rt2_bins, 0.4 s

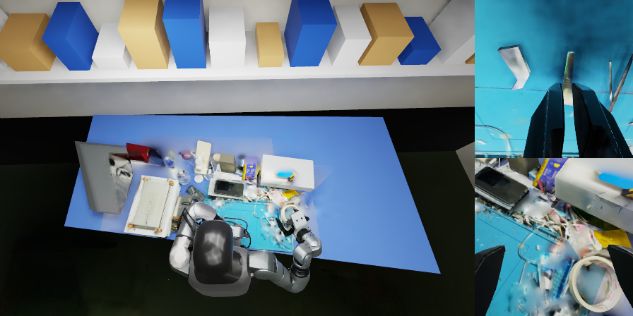R 177 -268 204, 73 37 -57, 41 -91 -5, 82. L 138 -63 19, 14 -2 -99, 15 99 0, 8. Camera 18 -40 1157, 41 -2 -91, -1 -100 2

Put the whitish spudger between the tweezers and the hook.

0 128 128 128 128 128 128 0 129 128 124 128 127 126 255
